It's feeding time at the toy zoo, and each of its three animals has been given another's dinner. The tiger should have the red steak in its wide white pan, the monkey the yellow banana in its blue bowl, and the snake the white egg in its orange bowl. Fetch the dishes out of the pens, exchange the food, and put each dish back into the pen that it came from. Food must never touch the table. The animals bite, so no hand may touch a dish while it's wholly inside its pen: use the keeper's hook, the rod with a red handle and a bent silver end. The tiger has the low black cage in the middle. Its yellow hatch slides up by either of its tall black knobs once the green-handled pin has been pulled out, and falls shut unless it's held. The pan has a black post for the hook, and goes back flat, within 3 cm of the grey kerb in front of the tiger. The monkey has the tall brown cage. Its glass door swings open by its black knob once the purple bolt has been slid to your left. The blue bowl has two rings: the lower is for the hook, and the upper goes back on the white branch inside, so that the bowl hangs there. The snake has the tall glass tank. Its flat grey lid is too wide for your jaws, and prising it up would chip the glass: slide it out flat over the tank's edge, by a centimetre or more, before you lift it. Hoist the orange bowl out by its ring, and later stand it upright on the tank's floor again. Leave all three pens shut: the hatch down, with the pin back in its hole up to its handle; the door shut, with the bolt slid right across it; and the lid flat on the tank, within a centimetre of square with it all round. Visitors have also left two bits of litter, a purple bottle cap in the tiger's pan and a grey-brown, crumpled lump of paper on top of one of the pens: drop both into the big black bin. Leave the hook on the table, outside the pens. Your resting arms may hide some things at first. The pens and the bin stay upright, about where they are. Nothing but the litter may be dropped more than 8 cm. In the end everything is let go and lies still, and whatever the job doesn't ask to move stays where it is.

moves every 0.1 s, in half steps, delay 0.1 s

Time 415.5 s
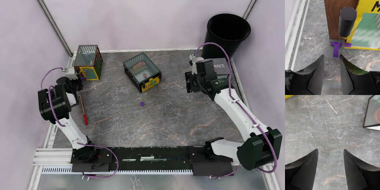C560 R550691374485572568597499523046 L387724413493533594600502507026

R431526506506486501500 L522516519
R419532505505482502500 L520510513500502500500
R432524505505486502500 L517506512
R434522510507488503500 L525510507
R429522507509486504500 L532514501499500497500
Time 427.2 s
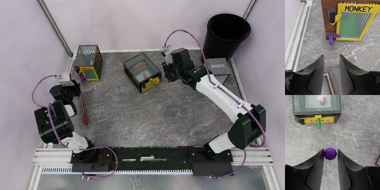C560 R526679389468563571589495545023 L391709396497522598600499503026

R617436552521526507490
R608438548522524505490
R596438545520522505490
R582438541521518503490
R560446533517512501490
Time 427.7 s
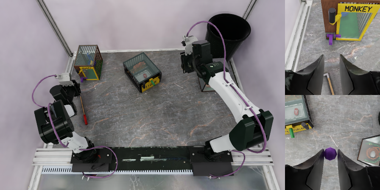C560 R545672397479557580596495529023 L391709396497522598600499503026

R563452535517514501490
R569458537515514500490
R579460544514518502490
R568466539513514501490
R567472541513514501490
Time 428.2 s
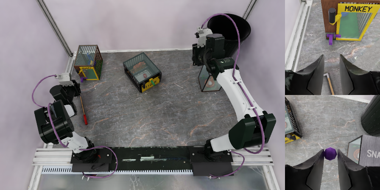C560 R561664404489549586599495515023 L391709396497522598600499503026

R568476539511516500490
R581472543511520500490
R569472537511516500490
R570470536511516500490
R570472536510518502490
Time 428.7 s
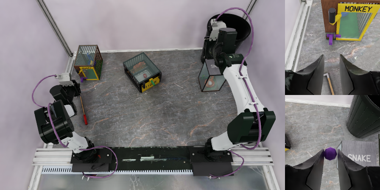C560 R573661409498546589600496505023 L391709396497522598600499503026

R582468541512522503490
R568476535509518504490
R570478534509520504490
R571476532509520504490
R584470538511524505490
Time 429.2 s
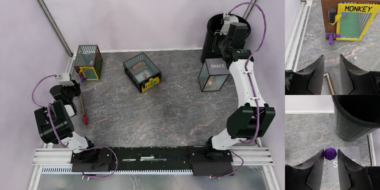C560 R585657415506542590600497495023 L391709396497522598600499503026

R574474531511520505490
R575476534510520502490
R575480538508520501490
R584476547509522500490
R573496561502518501490
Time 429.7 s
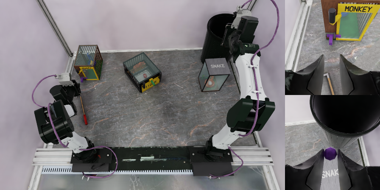C560 R599652422516538591598499483023 L391709396497522598600499503026

R558516570496514500490
R538528567491508500490
R529538563488506501490
R526534553490506502490
R525524551493506501490
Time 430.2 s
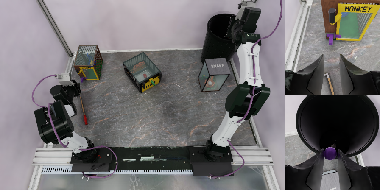C560 R606654435519538590598499479023 L391709396497522598600499503026

R525520542496506500490
R523518532496506500490
R519518517493506501490
R518512513496506500490
R518508513497506501490
